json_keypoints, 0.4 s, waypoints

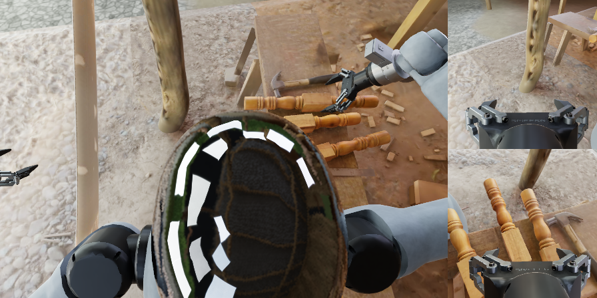R 475 -321 179, 22 46 -86, 95 -30 8, 102. L 297 563 192, 69 -40 -60, -50 -86 0, 102. Camera -45 17 894, 44 -2 -90, -4 -100 0
{"right": {"points": [448.9, -375.8, 282.8, 417.4, -302.1, 174.7, 533.0, -339.2, 184.2]}, "left": {"points": [213.8, 611.5, 264.6, 266.0, 510.6, 192.4, 327.4, 615.8, 192.5]}}

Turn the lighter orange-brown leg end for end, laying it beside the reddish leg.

{"right": {"points": [472.2, -273.6, 244.3, 413.3, -257.5, 124.3, 535.1, -257.8, 126.4]}}
